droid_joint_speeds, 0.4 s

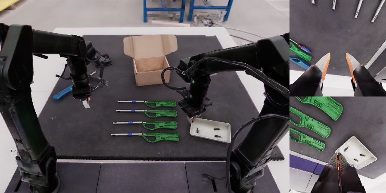R joints 28 91 54 -55 0 -4, 232 -183 78, -3 -1 -100, 45 -89 0, 5. L joints -10 102 71 -60 0 68, 311 223 98, -1 0 -100, -99 -17 1, 40. Camera -220 -7 623, 73 0 -69, 0 -100 -1

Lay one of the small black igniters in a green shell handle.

[0.22, 0.18, 0.18, 0.00, 0.00, -0.49, 1.00, 0.01, -0.01, 0.00, 0.00, 0.01, 0.01, 0.56]
